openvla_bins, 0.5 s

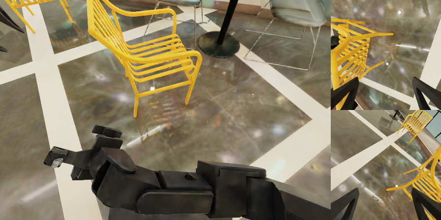R -203 83 391, -68 -32 66, 43 -90 1, 83. L -491 -225 468, 37 28 88, -75 65 11, 84. Base. Camera 1138, 0 -49 -87

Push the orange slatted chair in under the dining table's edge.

128 128 128 128 128 128 217 128 128 128 128 128 128 217 144 139 124
